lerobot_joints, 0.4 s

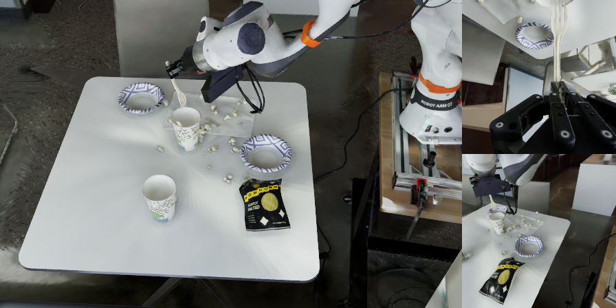R joints 56 28 -39 -105 -53 152 96, 731 193 272, 70 -38 -61, 48 88 0, 9. Camera 351 1224 1105, 14 -66 -73, -98 -20 0
{"j1.pos": 55.7, "j2.pos": 28.3, "j3.pos": -39.1, "j4.pos": -105.4, "j5.pos": -52.6, "j6.pos": 152.3, "j7.pos": 95.6, "grip.pos": 10}

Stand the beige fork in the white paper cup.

{"j1.pos": 55.4, "j2.pos": 32.9, "j3.pos": -39.1, "j4.pos": -106.0, "j5.pos": -55.5, "j6.pos": 155.7, "j7.pos": 101.8, "grip.pos": 0}
